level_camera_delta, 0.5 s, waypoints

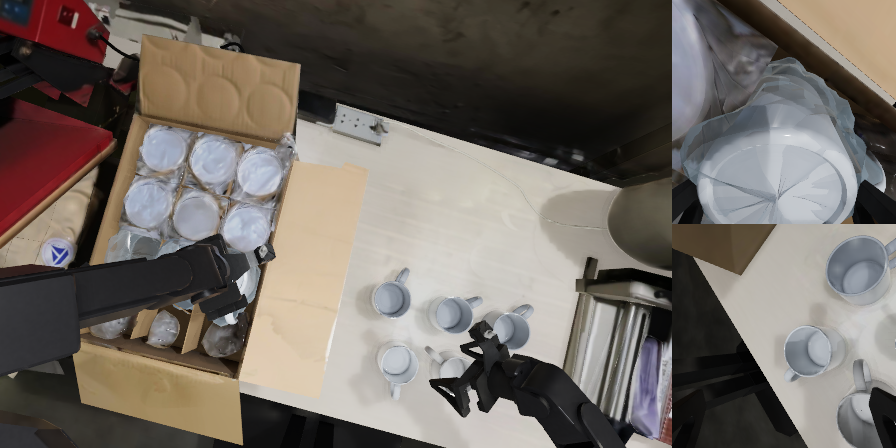R 204 848 -141, -64 77 8, 68 52 51, 98. L -201 809 16, -2 100 -2, 38 -1 -92, 81. Camera 1127, 0 99 14, 100 0 0

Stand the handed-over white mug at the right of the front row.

R486448534509495531502 L504400503502499497487
